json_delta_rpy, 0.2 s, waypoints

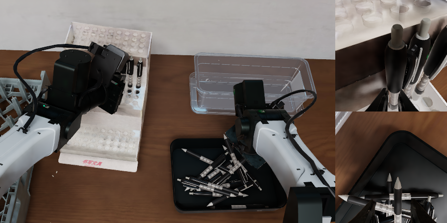R 401 -290 100, 30 -29 -91, -80 -59 -7, 33. L 521 15 199, 72 -52 -45, -58 -81 1, 9. Camera 2 -7 879, 53 -10 -84, -4 -100 9

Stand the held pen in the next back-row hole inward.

{"right": {"position": {"x": -0.5, "y": 0.9, "z": -6.5}, "rotation": {"roll": 0.0, "pitch": 1.2, "yaw": 0.1}, "grip": 0.26}, "left": {"position": {"x": -1.1, "y": 0.4, "z": -2.3}, "rotation": {"roll": 0.1, "pitch": 0.3, "yaw": -0.4}, "grip": 0.23}}
